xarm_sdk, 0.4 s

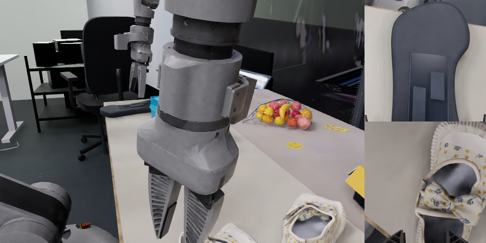R 409 -409 94, -8 16 -98, 68 -71 -17, 35. L 362 391 80, -14 -5 -99, -31 95 0, 103. Camera 372 -697 358, 14 93 -35, 99 -15 0
right.set_servo_cartesian([409.4, -409.4, 94.5, -170.1, -2.8, 43.4])
right.set_gripper_position(249)
left.set_servo_cartesian([362.4, 390.7, 80.5, -179.9, -8.4, -162.1])
left.set_gripper_position(729)

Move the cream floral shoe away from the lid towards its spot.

right.set_servo_cartesian([407.0, -407.9, 72.7, -169.8, -2.9, 43.4])
right.set_gripper_position(255)
left.set_servo_cartesian([362.3, 390.7, 80.3, -179.9, -8.4, -162.1])
left.set_gripper_position(735)
